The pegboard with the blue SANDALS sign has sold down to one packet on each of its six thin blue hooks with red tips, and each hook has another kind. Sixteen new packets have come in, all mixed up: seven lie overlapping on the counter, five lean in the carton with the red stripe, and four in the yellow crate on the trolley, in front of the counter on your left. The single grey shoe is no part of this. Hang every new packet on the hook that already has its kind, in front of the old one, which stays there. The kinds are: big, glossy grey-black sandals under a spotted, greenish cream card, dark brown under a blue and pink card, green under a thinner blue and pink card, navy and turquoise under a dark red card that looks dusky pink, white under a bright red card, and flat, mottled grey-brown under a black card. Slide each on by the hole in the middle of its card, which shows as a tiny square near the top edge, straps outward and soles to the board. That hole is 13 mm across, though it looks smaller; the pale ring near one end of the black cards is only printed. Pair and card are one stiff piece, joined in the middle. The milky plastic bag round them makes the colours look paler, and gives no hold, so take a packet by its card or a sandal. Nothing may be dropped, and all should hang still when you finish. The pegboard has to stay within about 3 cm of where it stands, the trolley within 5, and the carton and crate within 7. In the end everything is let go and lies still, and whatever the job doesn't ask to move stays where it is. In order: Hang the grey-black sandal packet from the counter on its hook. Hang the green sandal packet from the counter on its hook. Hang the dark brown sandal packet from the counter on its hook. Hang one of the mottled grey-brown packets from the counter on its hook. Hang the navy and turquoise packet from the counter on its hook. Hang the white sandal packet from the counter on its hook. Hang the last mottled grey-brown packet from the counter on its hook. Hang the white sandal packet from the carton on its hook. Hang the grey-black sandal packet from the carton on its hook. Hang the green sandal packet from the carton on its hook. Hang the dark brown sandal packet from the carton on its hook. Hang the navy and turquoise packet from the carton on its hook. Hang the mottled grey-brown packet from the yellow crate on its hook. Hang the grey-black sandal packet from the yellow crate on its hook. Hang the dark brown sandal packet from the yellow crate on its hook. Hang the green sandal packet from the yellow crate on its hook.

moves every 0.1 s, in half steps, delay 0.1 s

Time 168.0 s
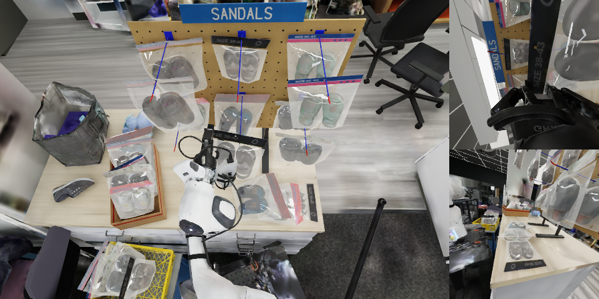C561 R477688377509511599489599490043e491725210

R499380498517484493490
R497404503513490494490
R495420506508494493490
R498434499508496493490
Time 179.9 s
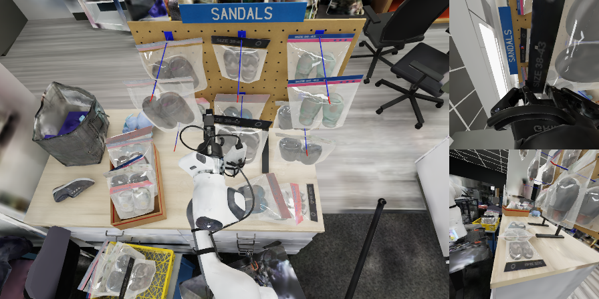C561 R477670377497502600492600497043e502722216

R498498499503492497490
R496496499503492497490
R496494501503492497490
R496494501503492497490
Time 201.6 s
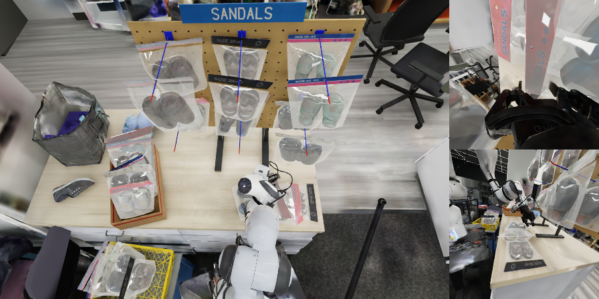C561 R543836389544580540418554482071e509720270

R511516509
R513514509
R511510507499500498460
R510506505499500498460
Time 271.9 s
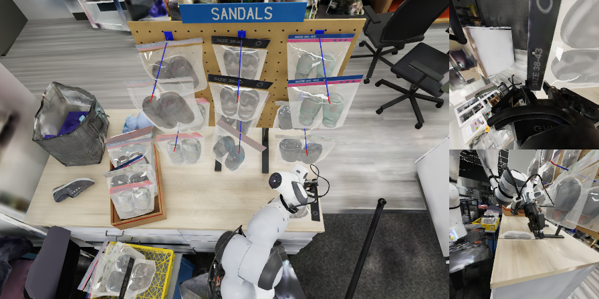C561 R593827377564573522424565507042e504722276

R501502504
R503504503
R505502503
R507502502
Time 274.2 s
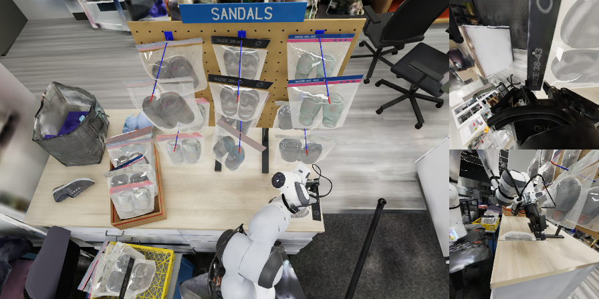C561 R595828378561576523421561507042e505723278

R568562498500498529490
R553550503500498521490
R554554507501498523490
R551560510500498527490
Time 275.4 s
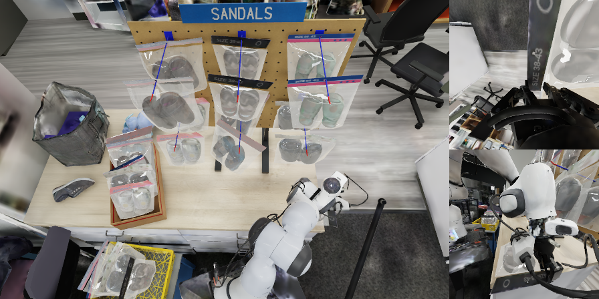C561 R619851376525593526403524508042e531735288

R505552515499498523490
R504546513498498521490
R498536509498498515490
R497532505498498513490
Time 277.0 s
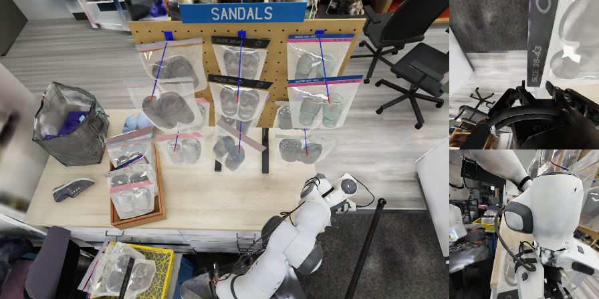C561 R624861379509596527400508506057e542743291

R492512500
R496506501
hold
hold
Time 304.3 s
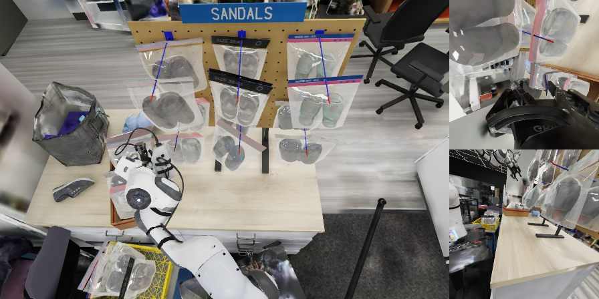C561 R404733381476557578516582445065e499716245

R460550499497508497500
R458552500497508497500
R456554501499508498500
R448560499499508498500
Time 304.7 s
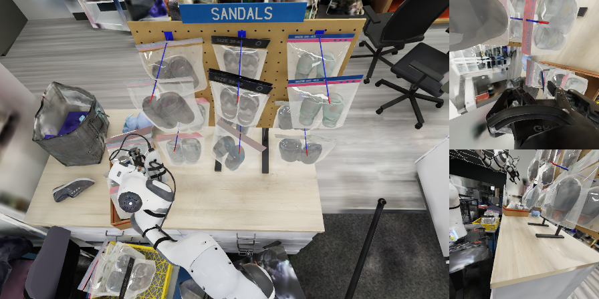C561 R396741379476560577518580443065e496716249

R458550500499508498500
R454552501499508498500
R452552502502508499500
R448560501502508499500
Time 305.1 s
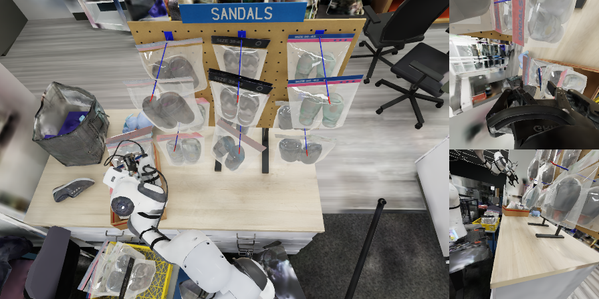C561 R387751377477561576518579442065e492717253

R459548502502508499500
R456550501502508499500
R452550502502508501500
R448558499502508501500
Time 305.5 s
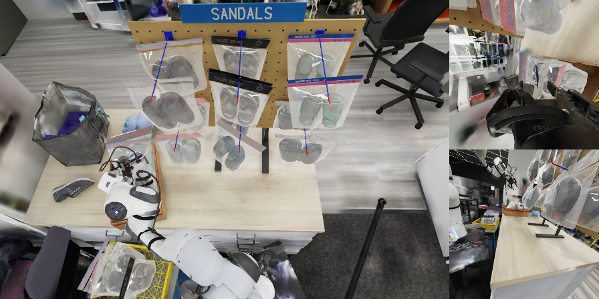C561 R379760375477562575519579441065e488718257

R459548502502508501500
R457550502502508499500
R454552501504510501500
R448558499504510501500
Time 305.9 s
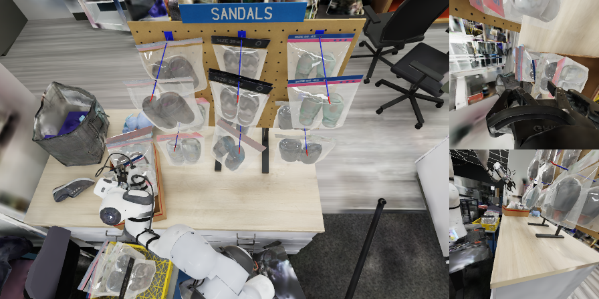C561 R372768374477562575519578441065e484719261

R456546501504508501500
R455548503504508501500
R454548506504508501500
R449556503505508503500
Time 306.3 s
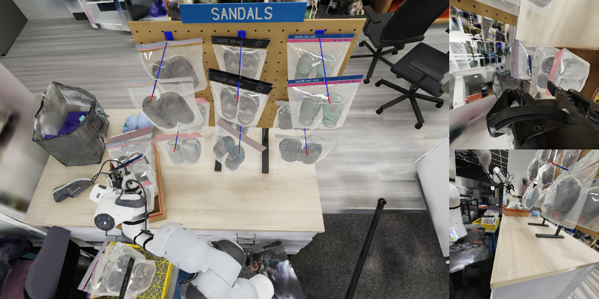C561 R364777371478562575519578441065e479721265

R457546502505508503500
R455548503505508503500
R453550504505508503500
R449552503505508503500
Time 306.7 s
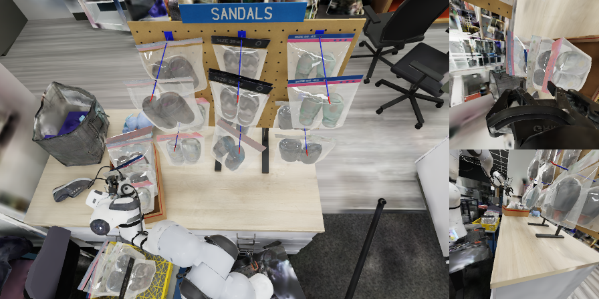C561 R356786369478562575519578441065e474724269

R457542504505508503500
R460538506505508503500
R467530510505508503500
R472524511505508503500
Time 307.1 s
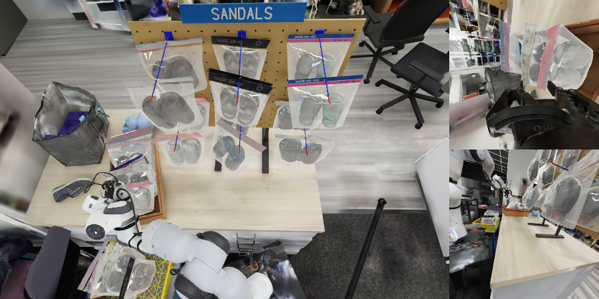C561 R348795367478563575519578440065e468728273

R476518511506508505500
R481514512506508505500
R488508514507508504500
R492506515507508502500
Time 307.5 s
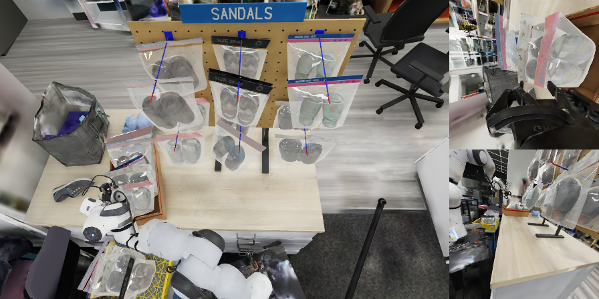C561 R344798366478563575519578440065e465730275

R494504514507508502500
R494504514505508503500
R493504512506508505500
R498500513506508505500
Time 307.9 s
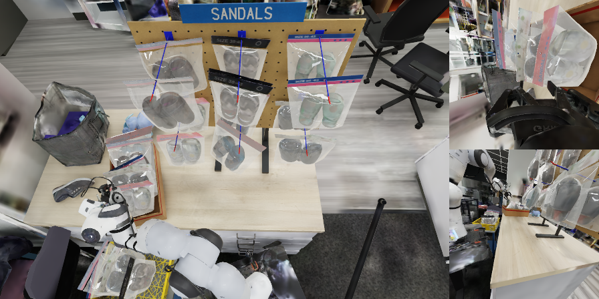C561 R342801366479563575519578440065e463732276

R500498515506508505500
R505494517505508503500
R507490517507506502500
R509490516507506502500
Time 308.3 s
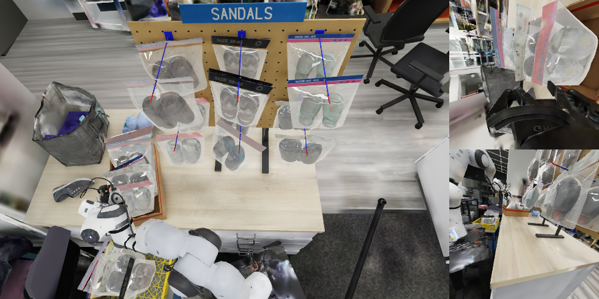C561 R341802366479563575519578440065e462733277

R509490516507506502500
R508492512505506503500
R505496509
R504498505
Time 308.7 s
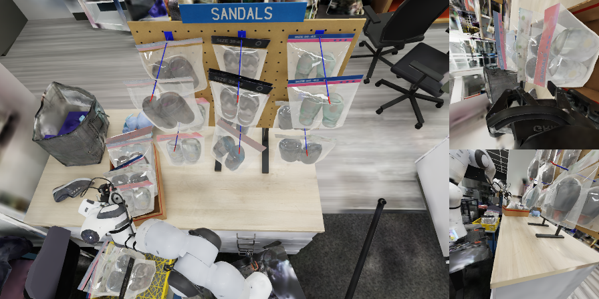C561 R342801367480560577517580442065e462733277

hold
hold
hold
hold
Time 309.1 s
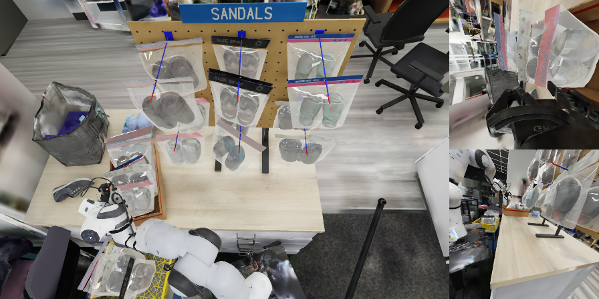C561 R342800368480560578516580442065e462733277

hold
hold
hold
R500506500505500503500
R501512502509500503500
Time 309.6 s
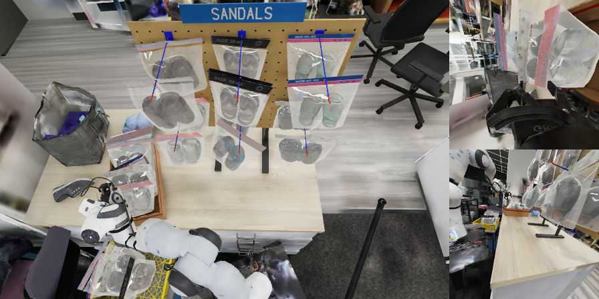C561 R342800368480560578516580442065e462733277

R503530503521500508500
R505546503533500511500
R506558505537500512500
R506558507535500512500
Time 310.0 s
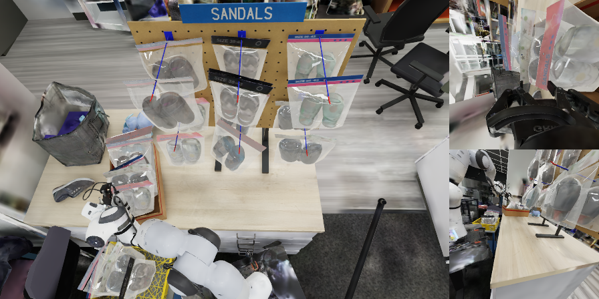C561 R342803370478549584513587453065e461734277

R508544506526500509500
R505526511517502507500
R505512515512502505500
R505506515509502503500
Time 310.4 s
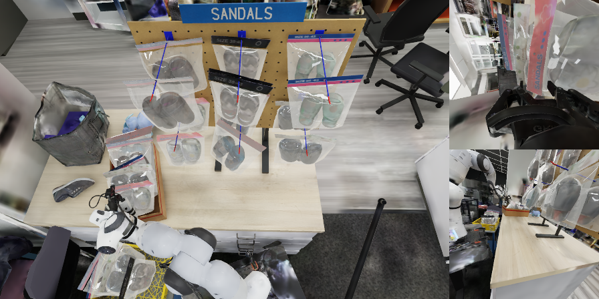C561 R341811371476537590509593464065e457737278

R503504516507500502500
R500506515506500500500
R496506516
R494506516
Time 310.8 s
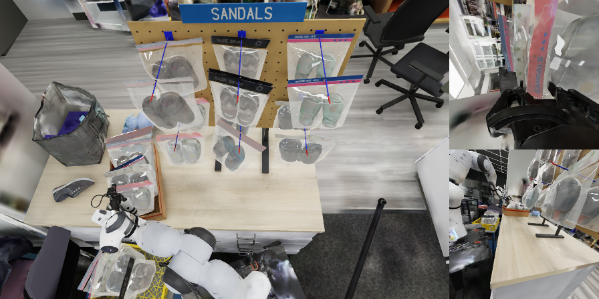C561 R342812374476534591507594467065e456737279

R494506516
R495504512502500501460
R496502507502500499460
R497500503502500499460
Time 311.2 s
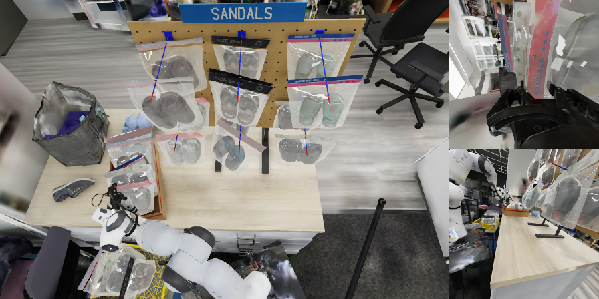C561 R342813376476533591507594468053e456739280

R498500501500500500460
R498500501500500500460
R498500501500500500460
R500500500500500500460
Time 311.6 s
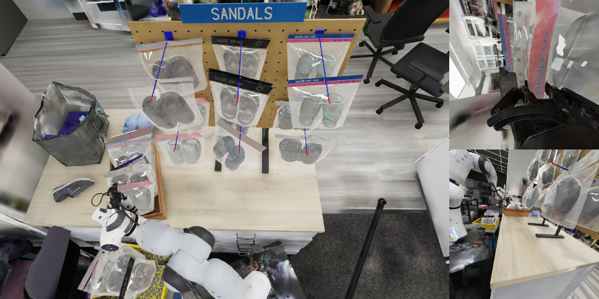C561 R341813376476533591507594468044e455739280

hold
hold
hold
hold
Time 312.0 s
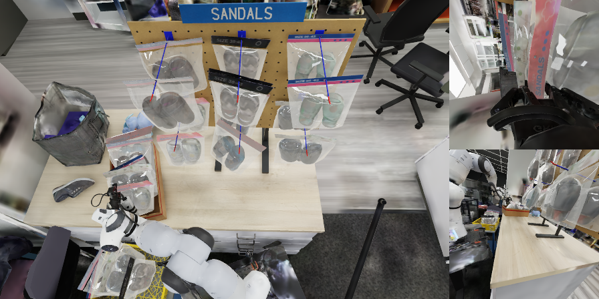C561 R341813376476532591508595469044e455739279

hold
hold
hold
hold
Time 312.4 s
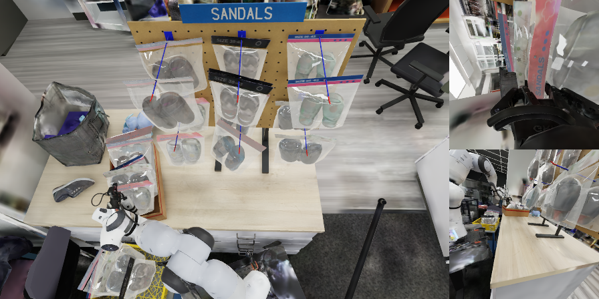C561 R341813376476533591507594468044e455739279

hold
R499494498
R499488496
R500466494
R502444491
R502408487
R503380482
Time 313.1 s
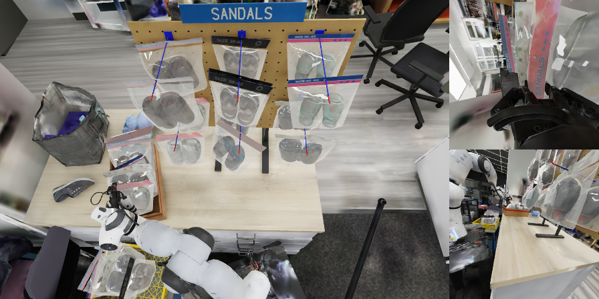C561 R341810376476533591505594467044e455738278

R506358479503498495490
R508348477502496493490
R513350475502496493490
R516354478502496491490
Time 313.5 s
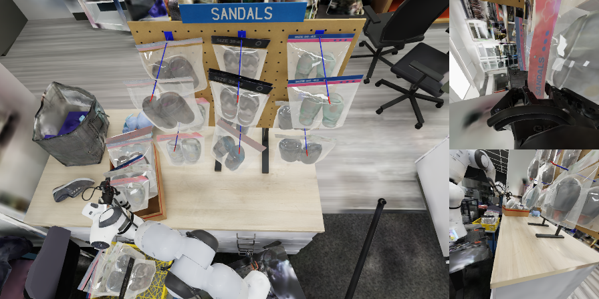C561 R341791375476532592504595468044e460733275

R538372480501498489490
R556388483501500489490
R579418487502504487490
R597444488504506484490
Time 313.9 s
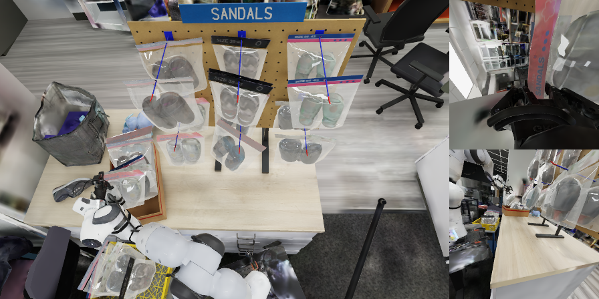C561 R344771374477532592504595468044e466728270

R604466485504506484490
R614480484503508482490
R621486487505510482490
R626486487505510482490
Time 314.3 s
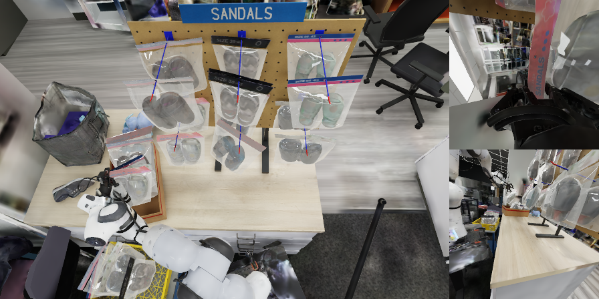C561 R355765375481531593505595469044e473724266

R600490487506508484490
R603490488506508484490
R605492489507508483490
R615492493509510483490
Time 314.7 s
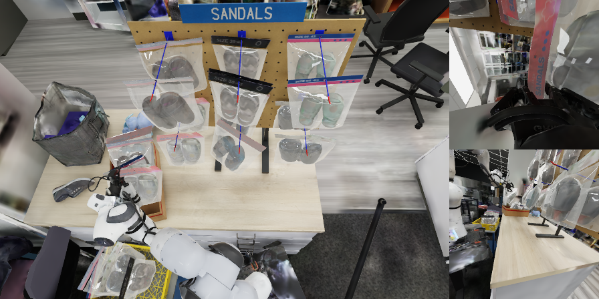C561 R368764375486531594507595470044e480720262

R596490492508508485490
R598488493510508484490
R603486494510508484490
R611486496510510484490
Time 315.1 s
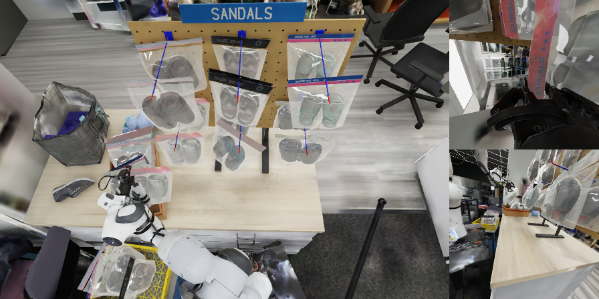C561 R380764376491531595508595470044e485718258

R593486495511508486490
R596482492511508486490
R600482493511510486490
R607482493511512486490
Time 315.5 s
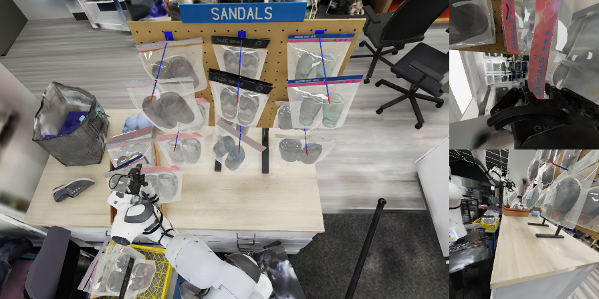C561 R392763378496530595509595471044e490717254

R586482493509508489490
R577478493509508489490
R570474496509506489490
R564474498509506487490
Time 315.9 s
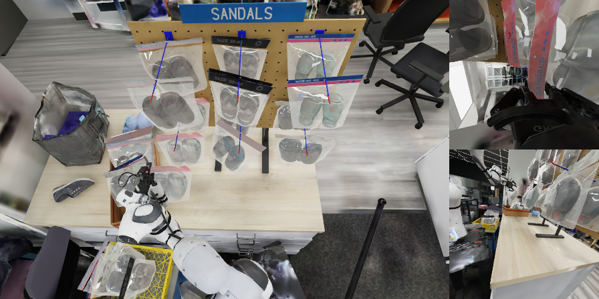C561 R402762379502529596508595471044e495716250

R560474499509504487490
R553468503509504487490
R546460507507502488490
R535460506506500486490
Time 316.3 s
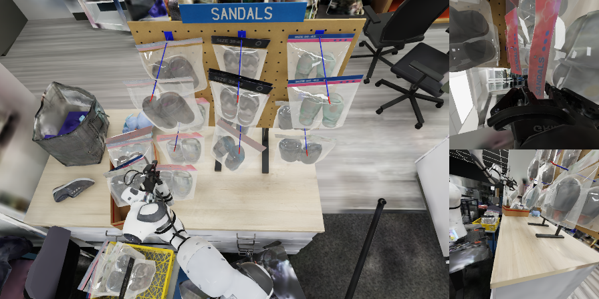C561 R409760380505528596507596472044e497716248

R525462505506500486490
R515472500505498488490
R508480498505498488490
R506484498503498489490
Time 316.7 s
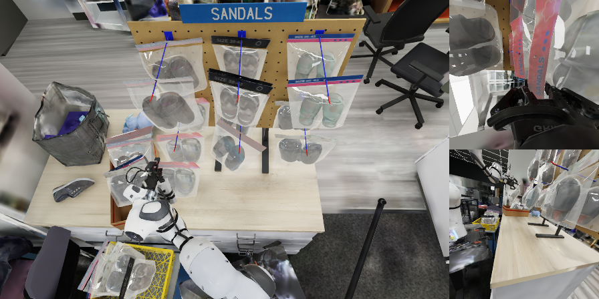C561 R412756381506526596508596473044e499716247

R506486498503498489490
R506486498503498491490
R506486498503498491490
R503486497503498491490
R501488498502498493490
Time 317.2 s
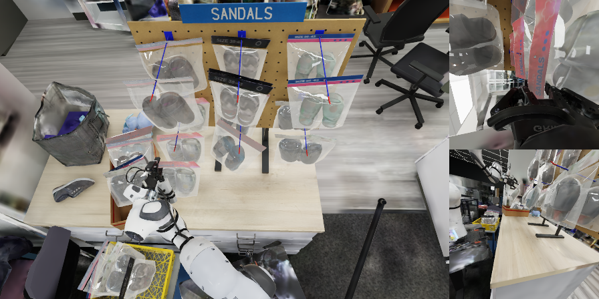C561 R413756382507526596510596473044e499716247

R499492496
R499498496
hold
hold
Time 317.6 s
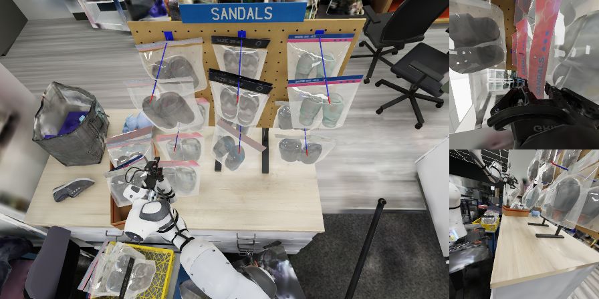C561 R413754381506525597513596474044e499716246

hold
hold
hold
hold
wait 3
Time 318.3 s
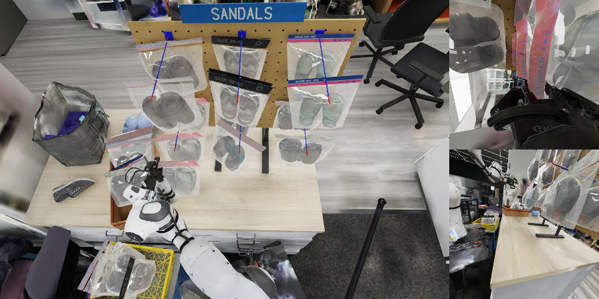C561 R413755381506525597514596474044e499716246

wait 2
R500496506
R502492512
R501484525
R501476537
R498474540
R494480542
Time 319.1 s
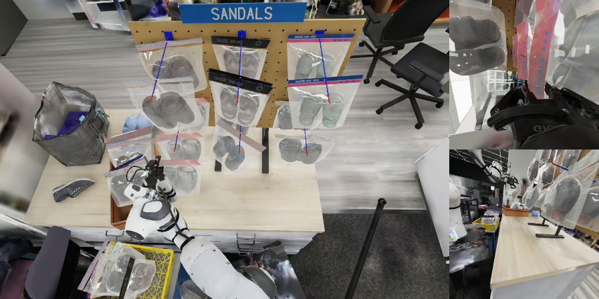C561 R414753383507525597512596475044e499716246

R491486538
R488492537
R486494531
R488494529
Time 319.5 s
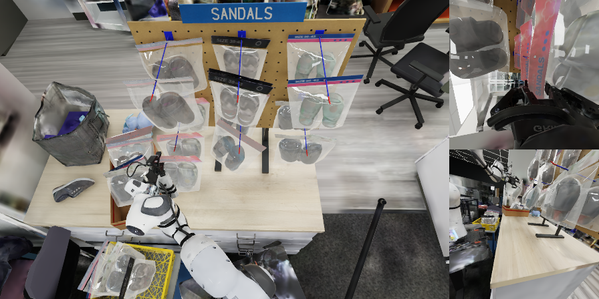C561 R415751386508524597512596475044e498716248

R488494529
R489496524
R490496522
R489498518
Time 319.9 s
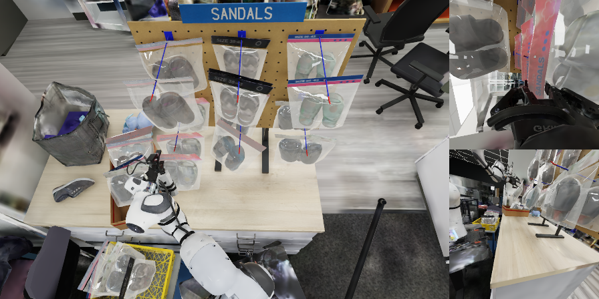C561 R415751388508524597512596475044e497716249

R490496516
R490496516
R490496516
R491498513
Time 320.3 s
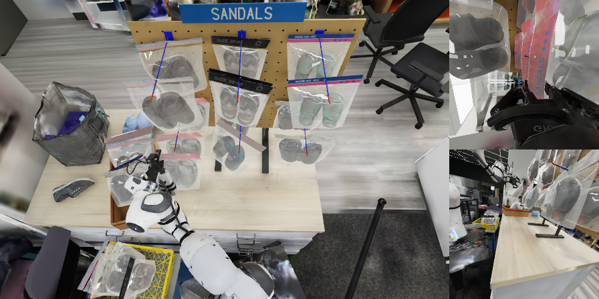C561 R414751388507525597512596475044e497716249

R492500509
R495502504
R496502499
hold
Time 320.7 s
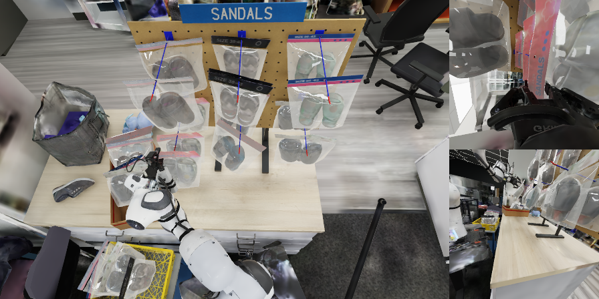C561 R414751390506525597513596474044e496716250

R499500496
R501500496
R501500496
R503500497
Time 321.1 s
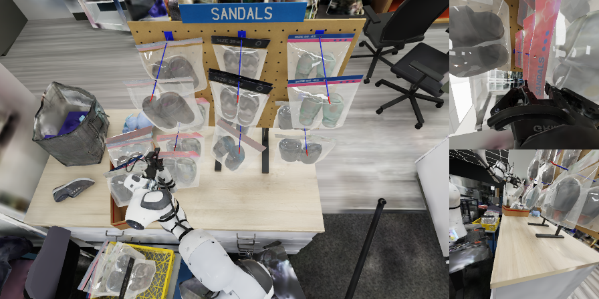C561 R413751390506525597513596474044e496716251

R503500497
R503500497
R503500497
R503500497
R504500499
R504498501
R505498503
R506498507
R504498507
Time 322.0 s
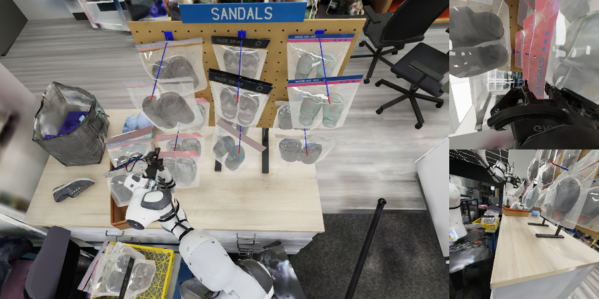C561 R413751390506525597513596474044e496716251

R503498510
R501498510
R500498513
R498498513
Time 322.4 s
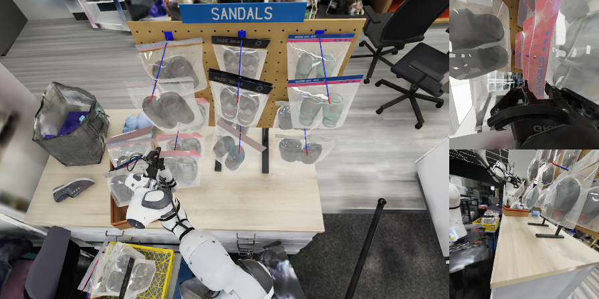C561 R414750391507525597513596474044e496716251

R496500516
R494500516
R493502519
R491504519
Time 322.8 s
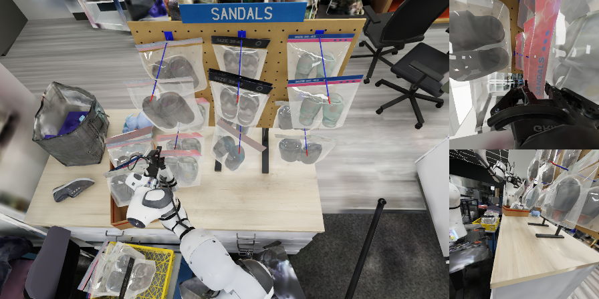C561 R415750392507525597513596474044e496716251

R492506521
R492506521
R491504519
R491504519
R491504519
R491504519
R491504519
R493504519
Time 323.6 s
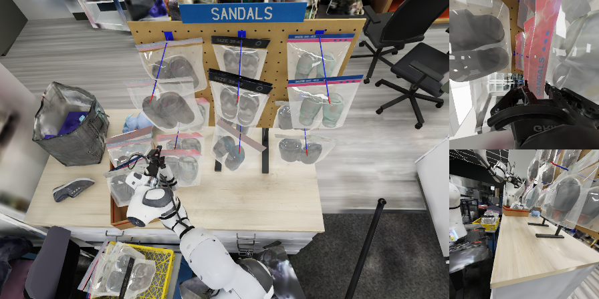C561 R415750393507525597512596474044e496716252

R494504516
R498502507
hold
R500494492
